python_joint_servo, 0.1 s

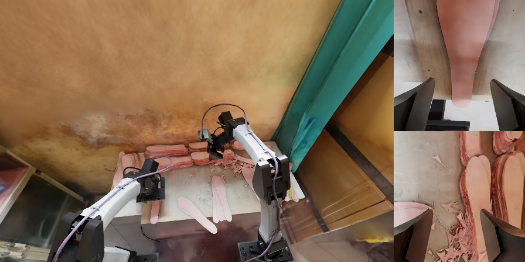R joints 12 118 109 -67 -42 -72, 414 -100 152, 5 70 -71, 100 -3 5, 67. L joints -18 87 52 -44 -4 -18, 247 196 43, 22 1 -98, 1 -100 0, 77. Camera -52 -11 834, 68 -4 -74, -9 -100 -3
right.servo_j([0.201, 2.058, 1.907, -1.164, -0.742, -1.265])
right.gripper.move(0.067)
left.servo_j([-0.313, 1.514, 0.916, -0.765, -0.076, -0.317])
left.gripper.move(0.077)

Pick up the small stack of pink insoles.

right.gripper.move(0.066)
left.servo_j([-0.312, 1.528, 0.883, -0.691, -0.079, -0.306])
left.gripper.move(0.076)
